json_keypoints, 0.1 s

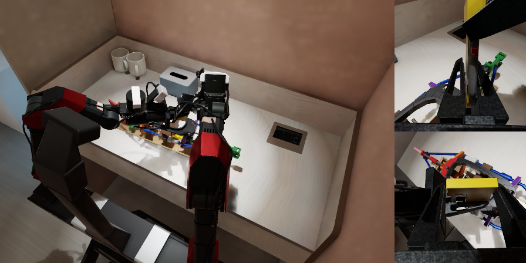R 351 -62 271, 40 77 -49, 64 -62 -46, 48. L 353 -55 221, 73 -67 -14, -67 -74 5, 5. Camera -192 -428 854, 57 35 -74, 52 -85 0
{"right": {"points": [303.3, -154.4, 329.8, 329.6, -40.7, 286.0, 372.7, -82.6, 255.2]}, "left": {"points": [265.2, 25.8, 237.6, 344.0, -64.1, 221.6, 361.1, -45.3, 220.3]}}

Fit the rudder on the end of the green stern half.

{"right": {"points": [303.2, -154.4, 329.6, 341.6, -52.3, 277.4, 360.8, -71.0, 263.7]}, "left": {"points": [265.3, 25.9, 237.5, 345.9, -62.1, 221.5, 359.3, -47.3, 220.5]}}
